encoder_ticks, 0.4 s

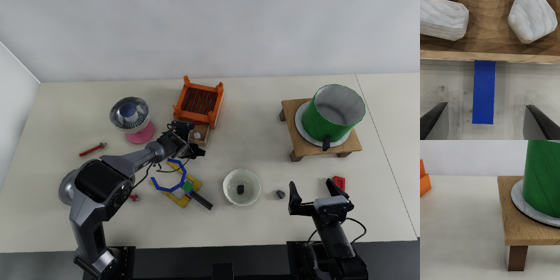R joints 5 2 -2 1 20 -1, 178 -287 187, 96 6 -28, 6 -100 -1, 100. L joints -32 117 -66 14 25 -30, 370 87 26, 33 -8 -94, -25 -97 0, 50. Camera -1 -2 857, 44 0 -90, -2 -100 -1
2101,2076,2030,2062,2279,2042,100,1678,3380,1296,2202,2332,1702,50

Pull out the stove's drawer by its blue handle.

2101,2076,2030,2062,2279,2042,100,1684,3284,1293,2181,2394,1748,50
